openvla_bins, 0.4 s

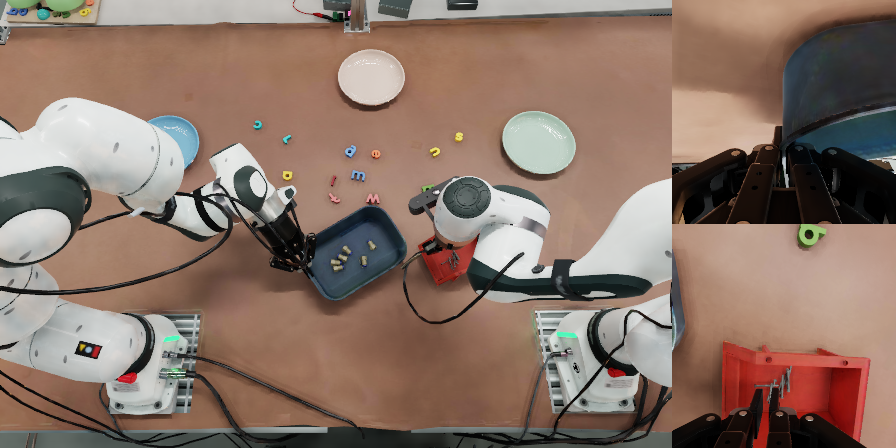R 266 47 961, 18 24 95, 89 -46 -5, 11. L -67 119 993, 47 77 42, 85 -53 1, 5. Camera 1034, -2 -33 -94

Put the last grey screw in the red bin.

81 130 129 125 121 135 33 128 128 128 128 128 128 0
